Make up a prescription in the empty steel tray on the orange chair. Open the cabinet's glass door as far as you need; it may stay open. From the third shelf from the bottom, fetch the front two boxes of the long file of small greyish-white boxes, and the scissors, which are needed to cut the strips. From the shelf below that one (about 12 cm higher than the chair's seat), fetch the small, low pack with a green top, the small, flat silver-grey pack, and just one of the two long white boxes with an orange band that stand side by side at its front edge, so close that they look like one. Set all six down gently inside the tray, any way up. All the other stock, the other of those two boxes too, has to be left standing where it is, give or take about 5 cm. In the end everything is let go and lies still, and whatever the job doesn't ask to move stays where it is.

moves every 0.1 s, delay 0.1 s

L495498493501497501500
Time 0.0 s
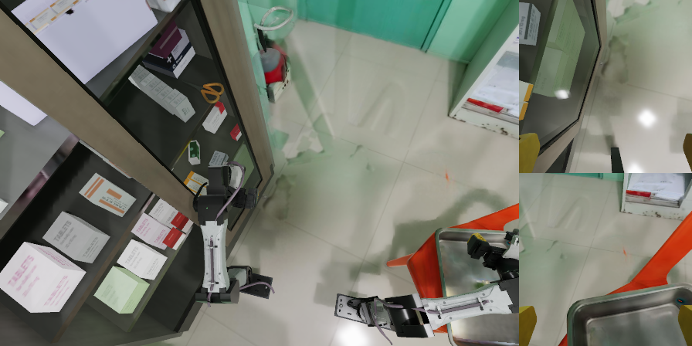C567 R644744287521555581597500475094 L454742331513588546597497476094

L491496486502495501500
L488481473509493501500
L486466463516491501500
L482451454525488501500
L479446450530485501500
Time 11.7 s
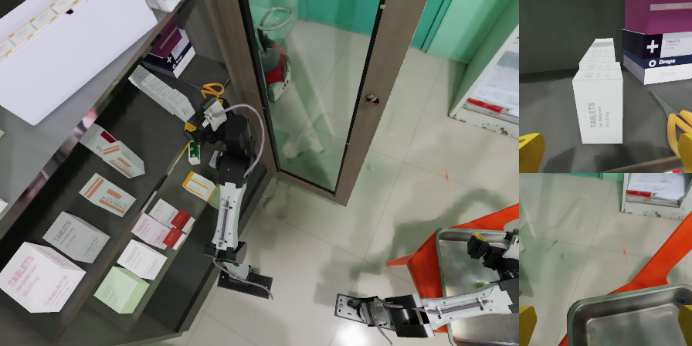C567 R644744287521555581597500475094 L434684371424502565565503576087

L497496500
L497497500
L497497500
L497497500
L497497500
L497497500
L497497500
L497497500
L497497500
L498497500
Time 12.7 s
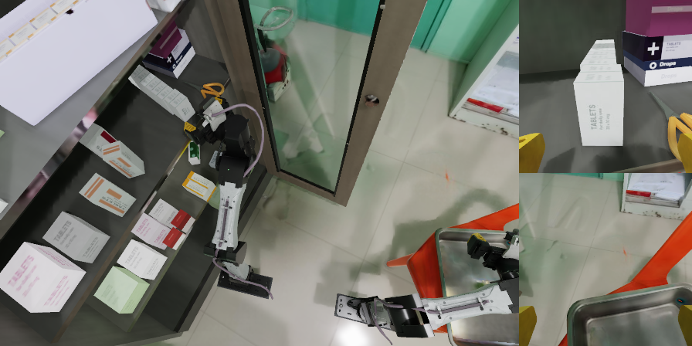C567 R644744287521555581597500475094 L433683371424502565565502576087

L499498500
L500498500
hold
hold
hold
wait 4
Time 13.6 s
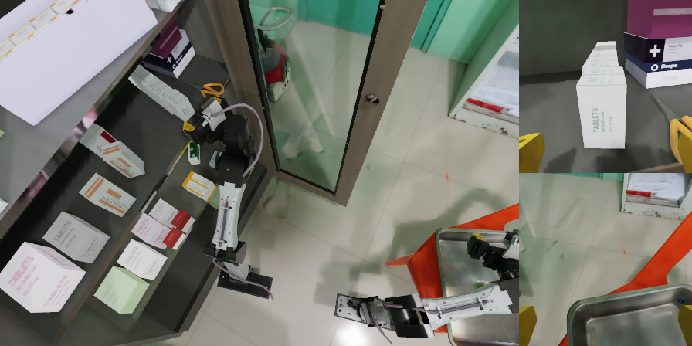C567 R644744287521555581597500475094 L433683371424501565565502576087

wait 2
L495500504500501499500
L490500507500502499500
L484502511
L482504514500503499500
L482505515500503499500
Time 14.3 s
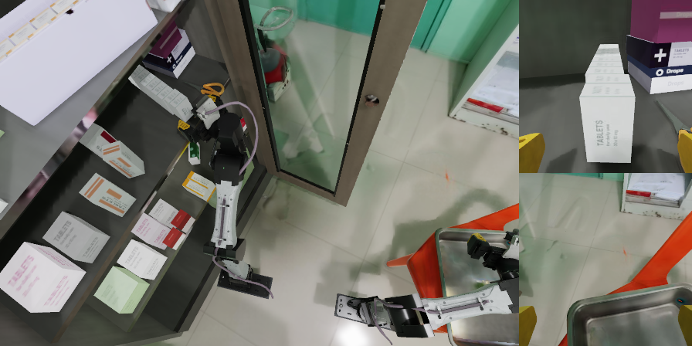C567 R644744287521555581597500475094 L427682374424501565565501576087

L484505515500503499500
L486503516
L487503516
L489503513500502499500
L491504510499501499500
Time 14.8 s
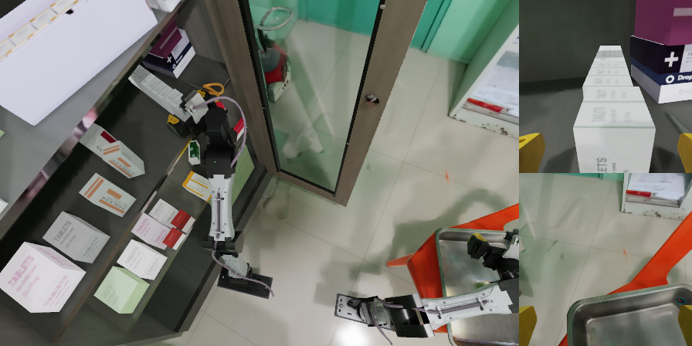C567 R644744287521555581597500475094 L420683379424501565565501576087

L495503506
L499502503
L501501501500501499460
L501502501500501499460
L501503501500500499460
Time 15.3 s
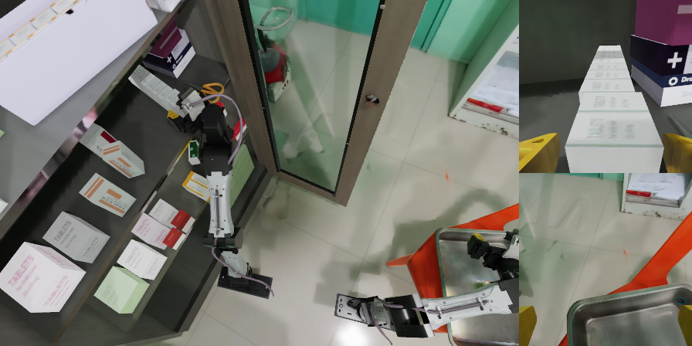C567 R644744287521555581597500475094 L418683381424501565565501576057

L501503501500500499460
L500503501500500499462
L500503501500500499462
L500503501500500499462
R488498506503500507489 L508500495501499501490
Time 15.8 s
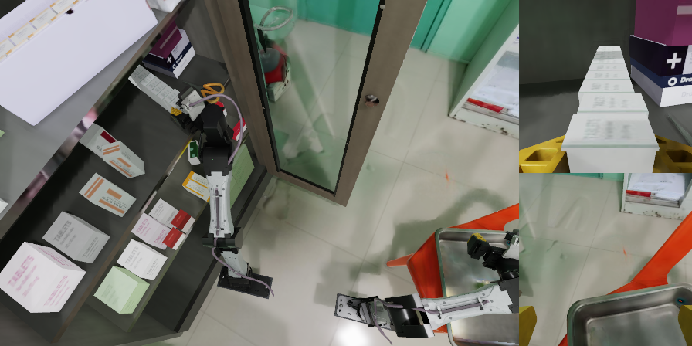C567 R644744287521555581597500475094 L418683381424501565565501576040

R477497512506501514489 L514496489502497504490
R461490519509501521495 L532498480502504501490
R449479524511501524500 L548496469502511496490
R443469525513501524500 L563495469506527488490
R442467524513501525500 L568493473510538481490
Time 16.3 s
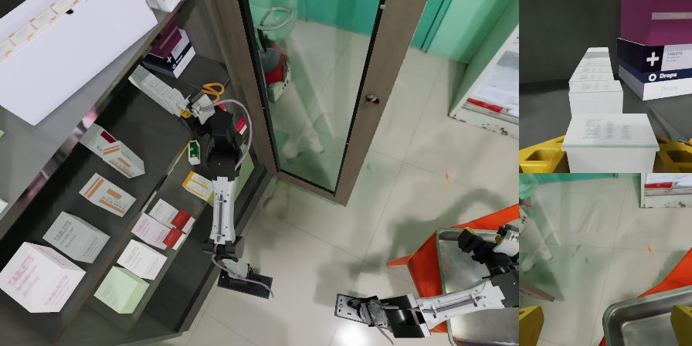C567 R634743293510554584595521475084 L428683377430499571571499570040

R442470522512500527500 L567495473511543474490
R443472521511499528500 L571498474511546470490
R443472520510498529500 L573506475507546467490
R443471519509497528500 L575513475503546466490
R442470516508495529500 L576518473498545465490
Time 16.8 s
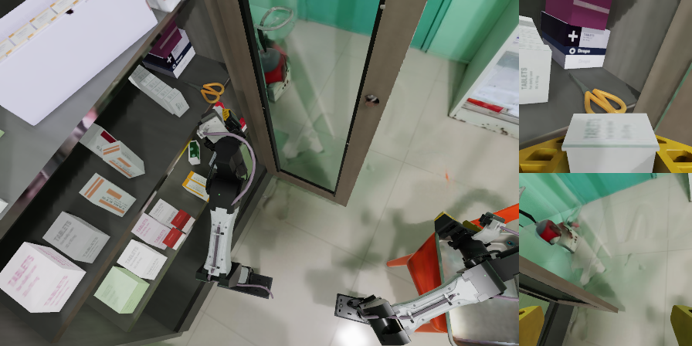C567 R612733302494543590584551481084 L451682366473505596591469527040

R441471513506494530500 L576520471494545465490
R441472510505492531500 L575521468490544464490
R440472508504491531500 L574522465487543464490
R440472505502489531500 L574520462484543465490
R439471503500488531500 L572517460483543466490
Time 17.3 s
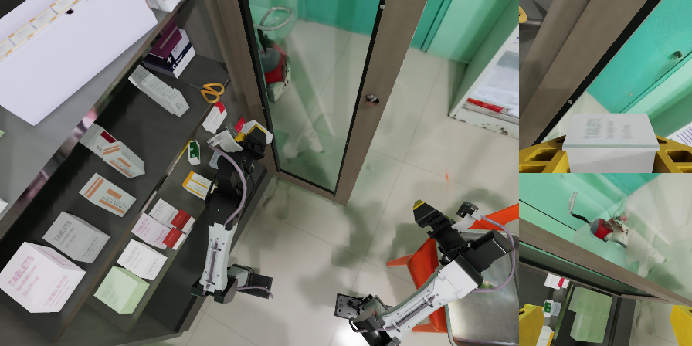C567 R590723308472531591563577493084 L476689358528513595573433488040

R439471500498487531500 L570516457480542467490
R439472497495485531500 L567516454477542469490
R440472492493484531500 L564517453473542472490
R441470491492482529500 L562518452471542474490
R441466486491481527500 L558516449470543477490
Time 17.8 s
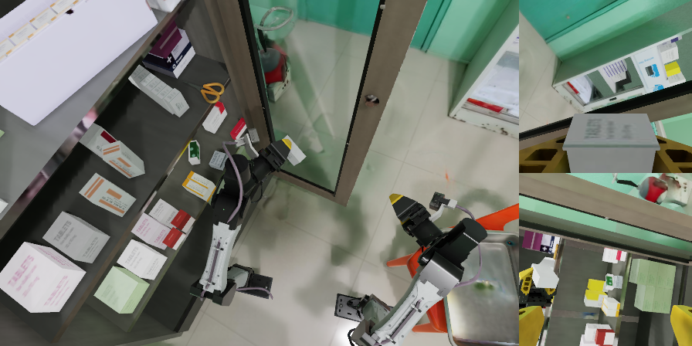C567 R566712309446518582533594501084 L500694346573513567533407481040

R441464483489480526500 L554517448469544480490
R445465482487479524500 L548517448469543484490
R447466481485479523500 L544518448469542489490
R452472487486483519500 L535517454473537493490
R456479492485487516500 L528515461478531496490
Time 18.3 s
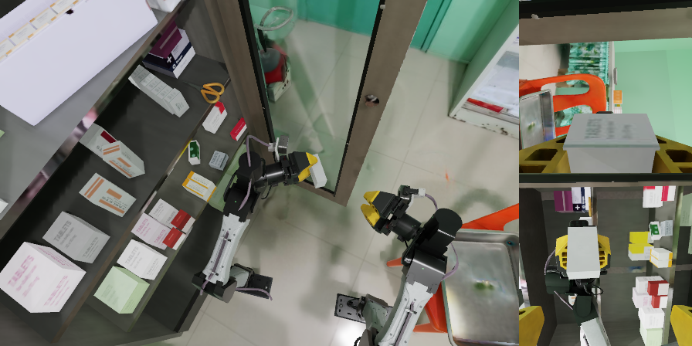C567 R544702306421508561505600494084 L519697331598505520505400502040

R467488495488492510500 L518514471484522499490
R477495498492496506500 L513513478488515500490
R489497501497500502500 L508510485492509500490
R495499501 L506509489494506501490
L505509492495504501490
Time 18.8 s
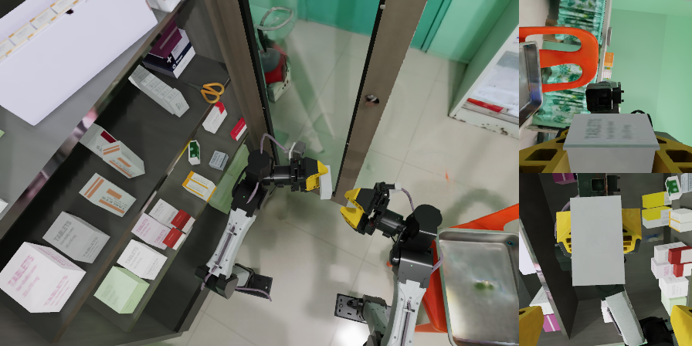C567 R532698304413505549496599484084 L524699323600502498503401514040

L504509493496503501490
L504509493496503501490
L504509494496503501490
L504508494496503501490
L504508494496503501490
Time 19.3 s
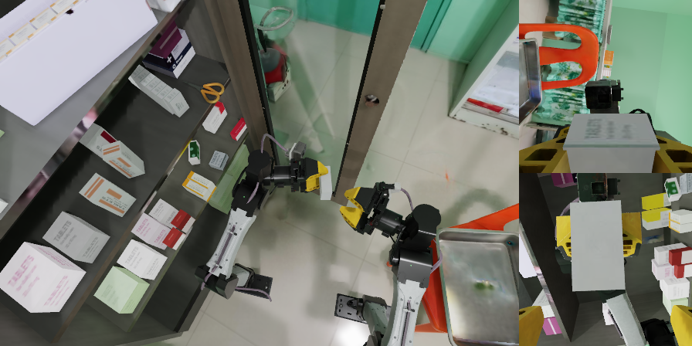C567 R532698305414505550496598483084 L524699323600502497503401515040

R500498498 L504508494496503501490
R500499499 L504508494496503501490
L504508494497502501490
L504508495497502501490
L504508495497502501490
L504508495497502501490
L504508495497502501490
L504508495497502501490
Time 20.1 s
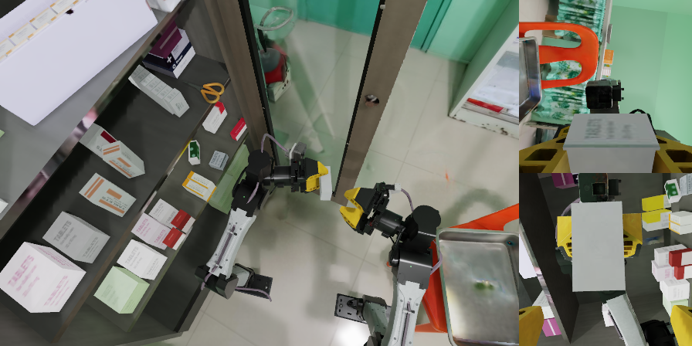C567 R532698305414505551496598483084 L524699323600502496503401515040

L503506495497502501490
L502503496
L501501497
L500501497
L500501497
L500501497
L500500497
L500500497
L500500498
L499500498
L500500498
L500500498
L500500498
R495500507500501500500 L499498499501499500490
R490501514500503500500 L498497501
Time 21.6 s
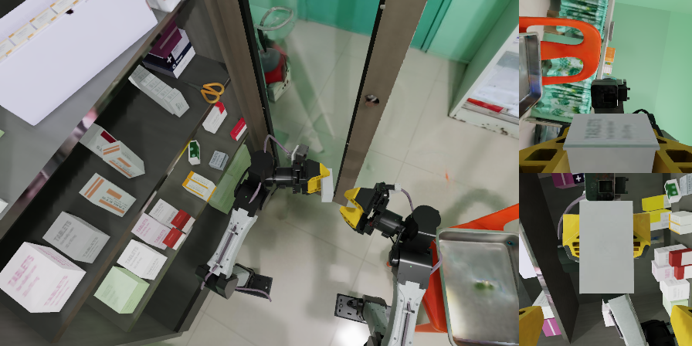C567 R532697305414504550496599485084 L525701322600503495504402517040

R484503518499503500500 L498497501
R482506522496504501500 L498496501
R481503521497503501500 L498496501
R482498518499503501500 L498496501
R485496514 L498496501
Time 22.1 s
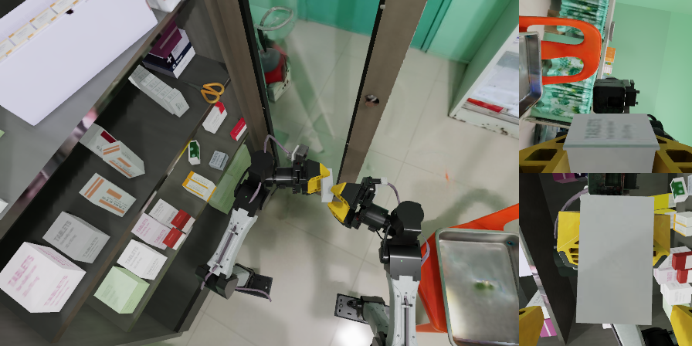C567 R522697309413504549497599486084 L525701322600503495504402518040

R487494510500501501500 L498496501
R493493507 L498496501
R497492504 L498496501
R500491502501502500460 L499496500
R500491501502501500460 L499495500
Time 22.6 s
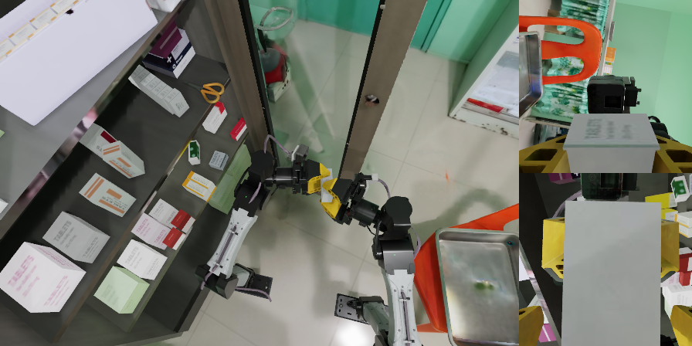C567 R519698311413504550496599485064 L525701322600504495504402518040

R500490501502501500460 L499495500
R500489501503501500460 L499497500
R500489501503501500460 L500497500
R500489501503501500460 L500497499
R500489501503501500460 L500497500
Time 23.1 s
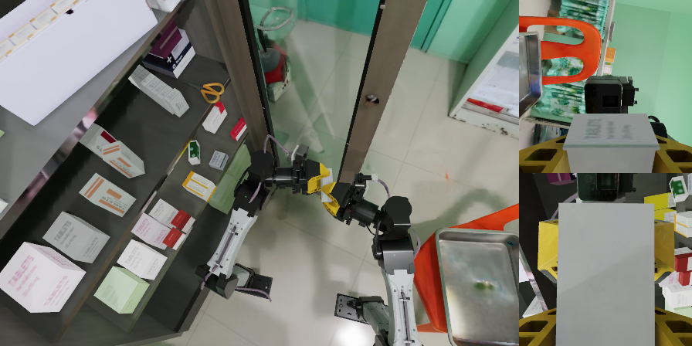C567 R519698311413505549496599484045 L525701322600503495504402518040

R500496502501501500490 L499497500
R500502503499501500490 L499497500
R500502502 L500497500
R500502502 L500497500
R500502502 L499497500
R500502502 L499497500
R500502502 L499497500
R500502502 L500497500
R500502502 L500497500
R501502502 L500497500
R501502502 L500497500
R501502502 L500497500
R501502502 L500497500
R501502502 L500497500
R501502502 L500497500
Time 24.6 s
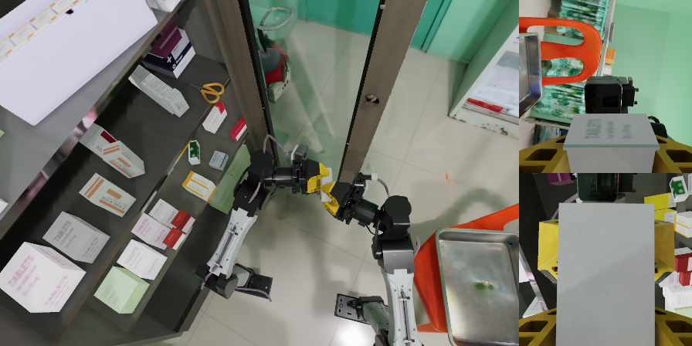C567 R519698312413505550496599484045 L525701322600503495504402518040

R501502502 L499498500
R500501500500500500490 L499498500501499499528
R500499499 L499498500501499500528
R500499499 L489501499501500500522
R499498496 L479503497502501500500
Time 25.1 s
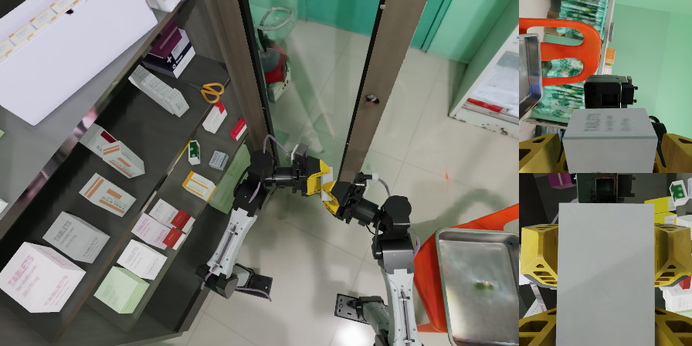C567 R519698312414505551496599484045 L525700322600503495504402517066

R506502489500496499490 L463502504505495501500
R514506482500494499490 L452501510509489502500
R532514483500503495490 L454493520518477504520
R546522483499511492490 L460484527526469505520
R559532489499522487490 L464484530529465508510
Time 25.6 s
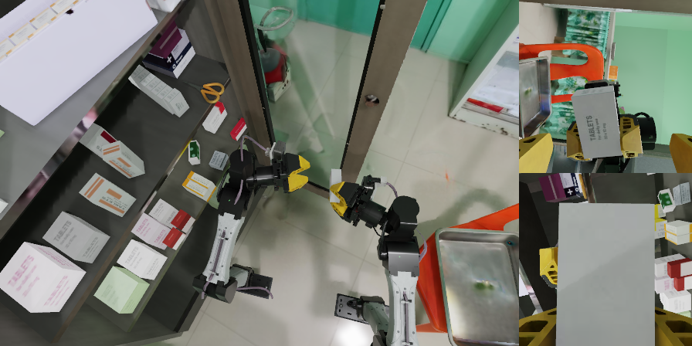C567 R527703312418511557497597477045 L511700327599506511505400507081

R567539497499528482490 L462485533528463510500
R569545499497529480490 L459489533526463513500
R570547500495528479490 L456492534524463514500
R570548496492525479490 L453493534523464516500
R571548493490523479490 L451492532522464518500
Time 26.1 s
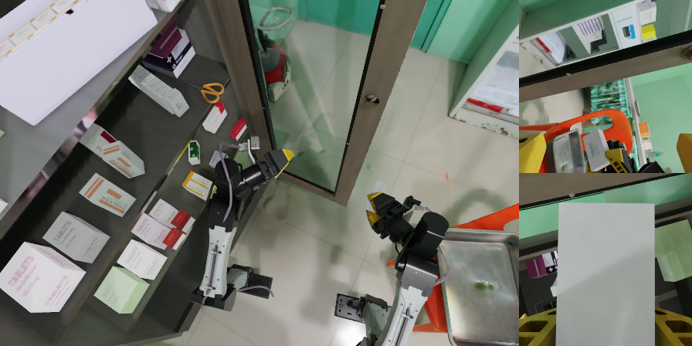C567 R556721311452533581503593464045 L498695338585508551522405479086

R570546489488521479490 L449492530521464520500
R570547486486519479490 L447490527520463521500
R569547481484517480490 L444488525519463522500
R569546477483516481490 L442486524518463523500
R568544472481514483490 L441487524516463524500
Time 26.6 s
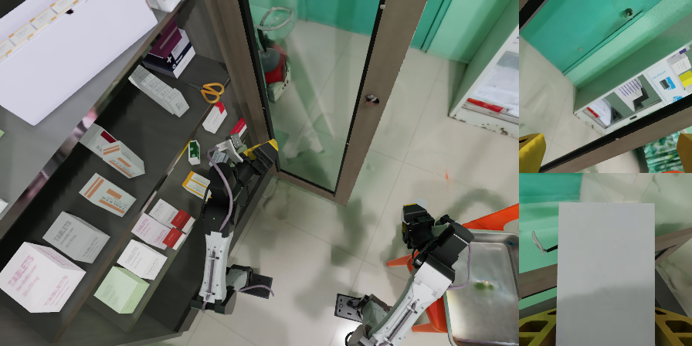C567 R586740306491558581508582443045 L482693349556509582555421471086

R567543469480513484490 L440487523515463525500
R567540465479511485490 L439486521513463525500
R566536463479510485490 L439488520511462525500
R568530461479509485490 L439489518508462525500
R570524460480508484490 L439490516505461525500
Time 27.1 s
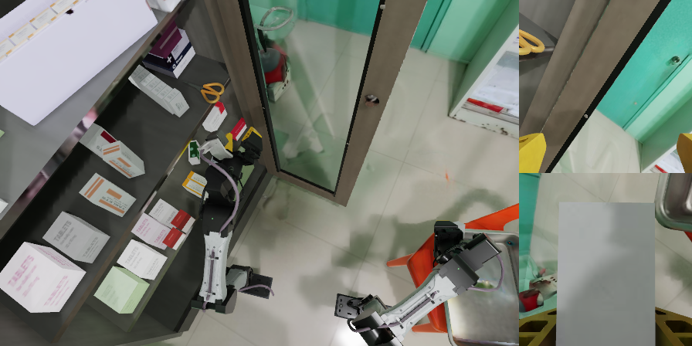C567 R615757293520577560506560420045 L464687357517502599584448487086

R570522457480507485490 L438489513504460525500
R568522454479506487490 L438488509503460524500
R565523451478505489490 L440491507499460523500
R564524450477505490490 L443493506497460522500
R562525449478504491490 L446496505495461520500
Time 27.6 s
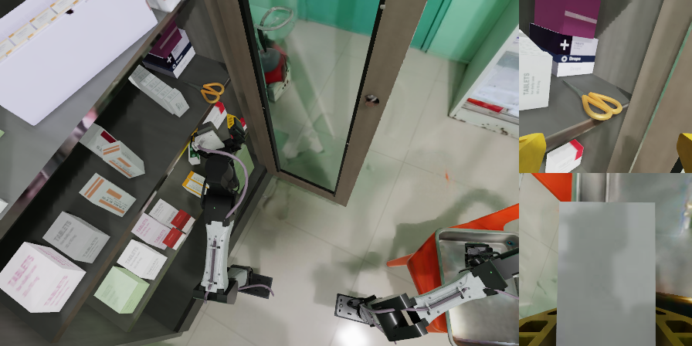C567 R645773274538588528500531405045 L444681363470492595594480528086

R560525448478504492490 L448500504493461518500
R555525450479504493490 L452504509493467514500
R551525454481504494490 L457506513493473511500
R538526464485503497490 L467509515494483506500
R528528472489502499490 L477510514496491502500
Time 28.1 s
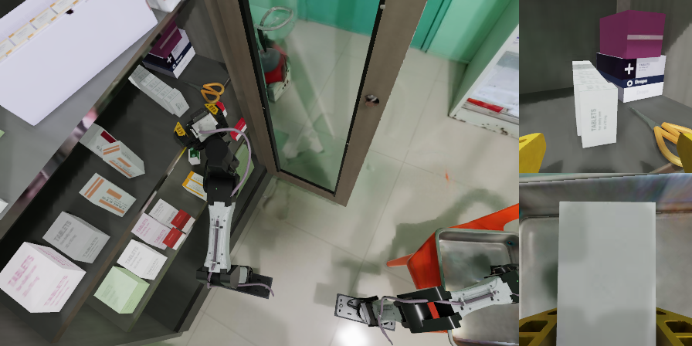C567 R667787255545589501493504400045 L429681370441490580580501559086

R515522484495500500490 L486506507499495500500
R506518492 L490502502501497499500
R499512496 L493500500502498499500
R496511497501499503490 L493500500502498499500
R497508497501499503490 L494501500501498499500
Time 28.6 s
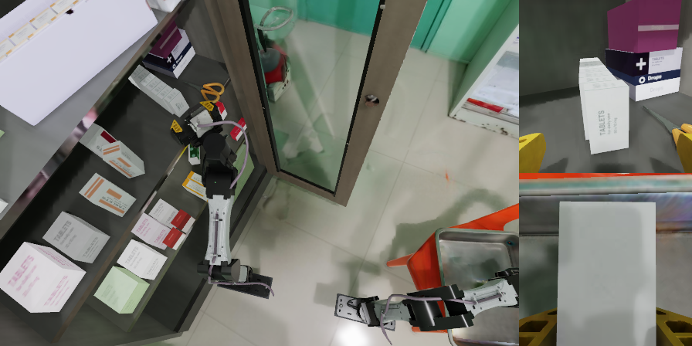C567 R671793252547588496492499400045 L427682371439490579579503561086

R497507497 L494502500
R497507497 L494502500
R497507498 L494502500501498498500
R497507497 L494502500501498498500
R497507497 L495502500
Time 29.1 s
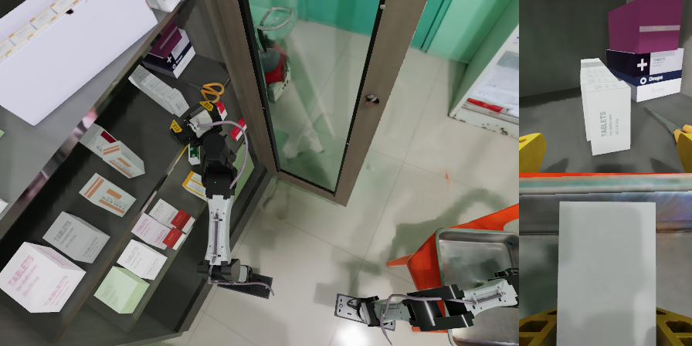C567 R671793252547588495493499400045 L426682371439490579579503562086

R497507498 L496502501
R497507498502500503490 L496502501
R497507498 L496502501
R498507498 L497503501
R498507498 L497503501
R498506498 L497503501
R498505498 L497503501
